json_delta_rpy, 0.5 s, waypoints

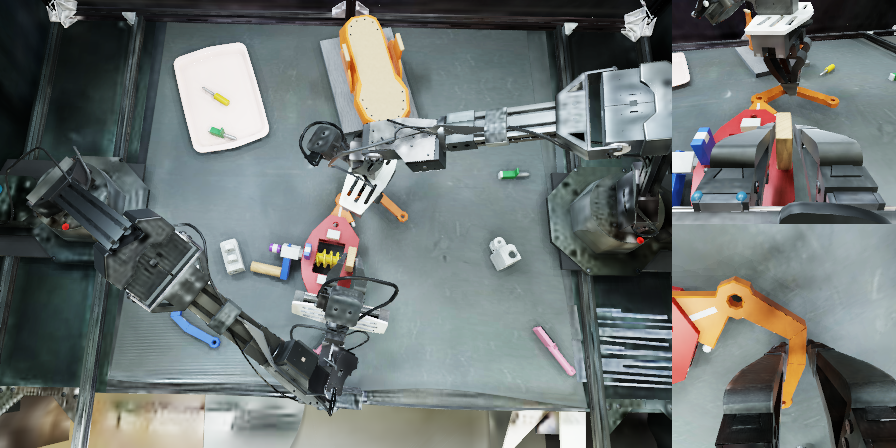R 38 -48 42, 4 -4 -100, 88 -47 6, 13. L -97 -5 78, 95 -19 -25, -20 -98 -1, 14. Camera -284 22 937, 28 0 -96, 2 -100 1

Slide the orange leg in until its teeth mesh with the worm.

{"right": {"position": {"x": -38.7, "y": 8.7, "z": -3.4}, "rotation": {"roll": 0.8, "pitch": 1.1, "yaw": 1.8}, "grip": 0.00}, "left": {"position": {"x": 18.8, "y": -7.5, "z": 1.7}, "rotation": {"roll": -0.5, "pitch": -0.5, "yaw": 1.5}, "grip": 0.00}}
